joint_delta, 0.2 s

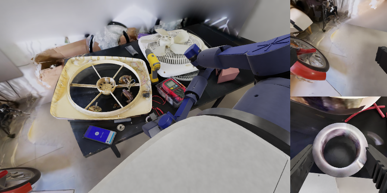R joints -46 60 -17 -124 -4 103 114, 264 -320 36, 65 -15 -75, -22 -98 1, 47. L joints 73 90 -79 -83 9 44 -16, 591 418 54, 83 -2 -56, 0 -100 3, 82. Base. Head -43 53. Camera 23 -54 739, 44 -41 -80, -68 -73 0

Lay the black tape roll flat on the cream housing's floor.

R506500506483510514495455 B500500500 E500500
